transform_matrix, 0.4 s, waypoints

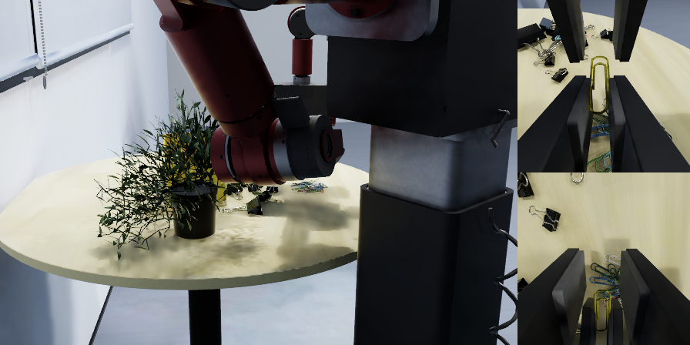R 469 -183 72, 0 0 -100, -74 -67 0, 22. L 437 -147 57, 56 -66 -49, -76 -65 1, 10. Camera -503 771 411, 73 -63 -28, -65 -76 0
right matrix: 0.672 -0.740 0.001 0.469 -0.740 -0.672 0.001 -0.183 0.000 -0.002 -1.000 0.072; gripper: 0.022
left matrix: 0.329 -0.758 0.564 0.437 -0.370 -0.652 -0.662 -0.147 0.869 0.009 -0.495 0.057; gripper: 0.010

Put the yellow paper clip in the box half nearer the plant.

right matrix: 0.896 -0.375 0.236 0.497 -0.393 -0.919 0.030 -0.221 0.206 -0.119 -0.971 0.081; gripper: 0.060
left matrix: 0.427 -0.711 0.558 0.462 -0.483 -0.701 -0.525 -0.103 0.765 -0.045 -0.643 0.098; gripper: 0.002
